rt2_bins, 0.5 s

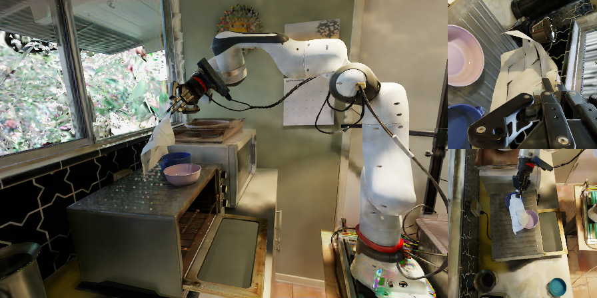R 642 146 475, 21 84 -51, 51 35 78, 10. Camera 224 762 512, 36 -91 -23, -93 -36 -3

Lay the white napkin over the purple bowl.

0 95 120 92 128 130 129 255
